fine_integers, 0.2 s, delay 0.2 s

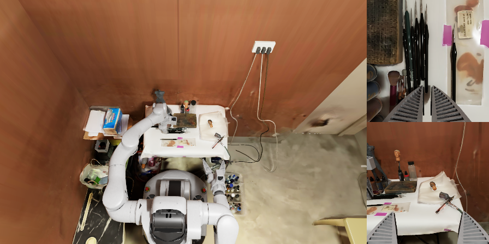R 355 -247 154, 93 3 -38, 1 -100 -5, 119. L 630 85 27, 4 -5 -100, -100 -1 -4, 13. Camera -115 -44 1391, 52 0 -85, 2 -100 2
35473,-24696,15372,-25701,317,-17243,11860,63029,8489,2703,22316,-22039,959,1350

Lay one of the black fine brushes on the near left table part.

35473,-24696,15372,-25701,317,-17243,11853,63165,8422,1852,22312,-22055,1041,1306
